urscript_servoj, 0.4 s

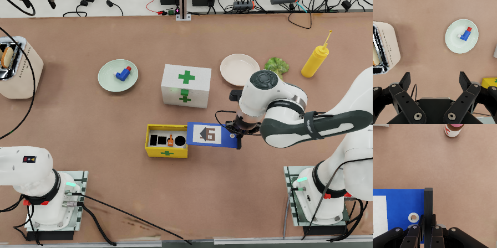R joints 68 -22 -6 -161 -4 138 69, 163 -206 160, -1 0 -100, -8 -100 0, 14. L joints 1 -1 -3 -97 -1 95 3, 549 498 439, -1 -1 -100, -10 -99 1, 88. Camera -231 7 1070, 44 -1 -90, -3 -100 0
servoj([1.1833, -0.3923, -0.1028, -2.8091, -0.0623, 2.4149, 1.2110]) # right
rq_move(214) # right
servoj([0.0250, -0.0251, -0.0591, -1.6883, -0.0156, 1.6609, 0.0597]) # left
rq_move(0) # left

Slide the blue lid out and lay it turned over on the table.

servoj([1.2045, -0.2463, -0.2076, -2.5766, -0.0006, 2.3500, 1.0428]) # right
rq_move(255) # right
